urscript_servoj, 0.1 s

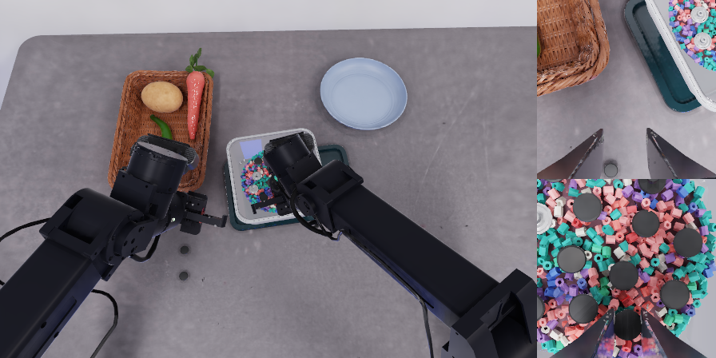R joints 33 120 94 -42 8 17, 420 -51 67, 38 10 -92, 26 -96 0, 15. L joints -26 95 82 -49 -5 -8, 369 132 172, 44 -14 -89, -30 -95 0, 25. Camera 143 4 774, 40 -1 -92, -4 -100 0
servoj([0.5787, 2.0895, 1.6441, -0.7254, 0.1327, 0.2897]) # right
rq_move(211) # right
servoj([-0.4472, 1.6580, 1.4351, -0.8616, -0.0881, -0.1389]) # left
rq_move(183) # left

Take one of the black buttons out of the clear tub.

servoj([0.5793, 2.0769, 1.6910, -0.7900, 0.1409, 0.2895]) # right
rq_move(255) # right
servoj([-0.4682, 1.7809, 1.5552, -0.8746, -0.1237, -0.2222]) # left
rq_move(188) # left
